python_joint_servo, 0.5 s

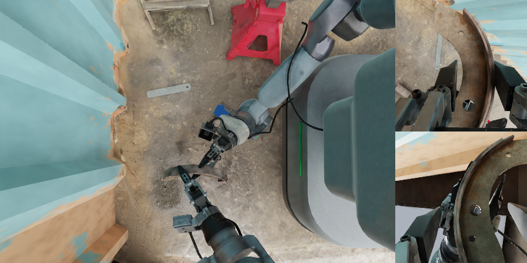R joints -64 73 -25 66 107 -6 -74, 344 61 347, 59 58 57, 27 51 -81, 70. L joints 35 -19 37 -124 -135 0 -15, 381 63 346, 48 -66 -57, 23 -53 81, 34. Camera 343 0 1074, 0 -6 -100, -100 -1 0
right.servo_j([-1.111, 1.266, -0.432, 1.157, 1.871, -0.107, -1.294])
right.gripper.move(0.070)
left.servo_j([0.616, -0.328, 0.654, -2.166, -2.358, -0.001, -0.254])
left.gripper.move(0.034)

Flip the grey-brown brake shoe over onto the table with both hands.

right.servo_j([-1.115, 1.203, -0.431, 1.246, 1.864, -0.093, -1.188])
right.gripper.move(0.046)
left.servo_j([0.602, -0.210, 0.641, -2.167, -2.299, 0.079, -0.272])
left.gripper.move(0.000)
